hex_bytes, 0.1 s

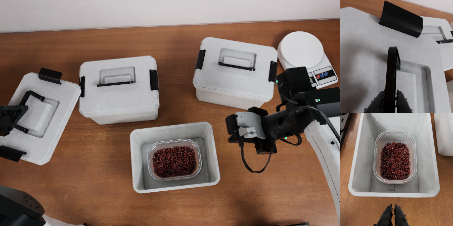R 125 674 167, -71 70 -8, -11 0 99, 0. L -413 679 257, 50 59 63, 85 -48 -22, 7. Camera 913, -4 94 33, 100 4 0

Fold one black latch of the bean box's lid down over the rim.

800800800800800800FFF7829238277B97D483BFFF
